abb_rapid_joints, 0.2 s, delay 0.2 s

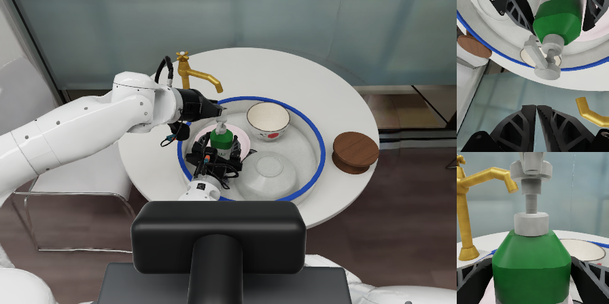R joints -62 -90 30 -67 23 -6 -66, 571 12 141, 98 -21 -1, -21 -98 0, 62. L joints 14 -41 -10 -100 76 -30 -17, 561 14 270, 58 -60 -55, 56 78 -26, 0. Camera -54 -11 818, 65 0 -76, 1 -100 0
T_ROB_R: MoveAbsJ [-62.5,-90.2,30.5,-67.1,22.6,-6.0,-65.9], vmax, fine, tool0;
T_ROB_R: g_MoveTo 62.1;
T_ROB_L: MoveAbsJ [14.4,-41.3,-10.3,-99.8,75.6,-29.6,-17.1], vmax, fine, tool0;
T_ROB_L: g_MoveTo 0.0;

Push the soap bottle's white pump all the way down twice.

T_ROB_R: MoveAbsJ [-62.5,-90.1,30.2,-66.6,22.0,-6.9,-65.8], vmax, fine, tool0;
T_ROB_R: g_MoveTo 21.2;
T_ROB_L: MoveAbsJ [15.3,-41.5,-9.6,-99.4,77.0,-28.3,-16.2], vmax, fine, tool0;
